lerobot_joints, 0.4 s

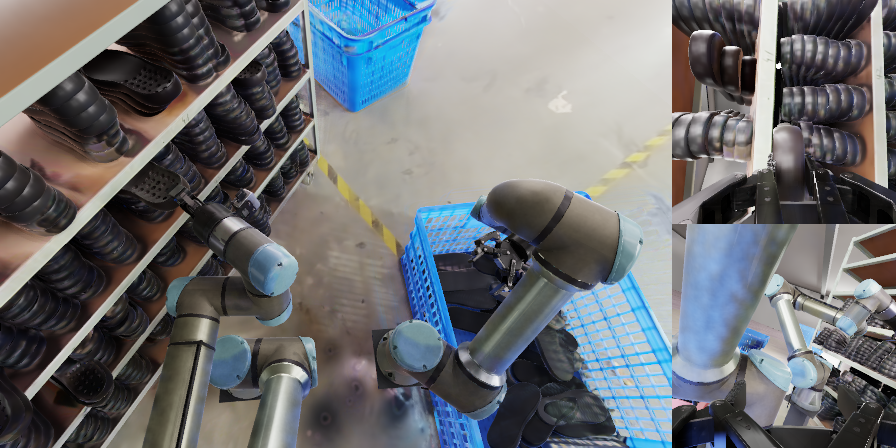R joints -129 -129 -111 60 -109 160, 133 -393 650, -52 86 0, 80 49 35, 88. L joints -94 -45 -141 -12 138 -107, 294 265 856, 69 69 -21, -10 -20 -97, 29. Camera -117 -40 1452, 47 -2 -88, -8 -100 -2
{"right_j1.pos": -129.4, "right_j2.pos": -128.6, "right_j3.pos": -110.9, "right_j4.pos": 59.8, "right_j5.pos": -108.7, "right_j6.pos": 160.4, "right_grip.pos": 100, "left_j1.pos": -93.8, "left_j2.pos": -45.3, "left_j3.pos": -141.3, "left_j4.pos": -12.0, "left_j5.pos": 138.0, "left_j6.pos": -107.1, "left_grip.pos": 33}

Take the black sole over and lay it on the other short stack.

{"right_j1.pos": -129.4, "right_j2.pos": -128.6, "right_j3.pos": -110.9, "right_j4.pos": 59.8, "right_j5.pos": -108.7, "right_j6.pos": 160.4, "right_grip.pos": 100, "left_j1.pos": -84.5, "left_j2.pos": -49.3, "left_j3.pos": -145.3, "left_j4.pos": 2.9, "left_j5.pos": 132.5, "left_j6.pos": -99.3, "left_grip.pos": 22}
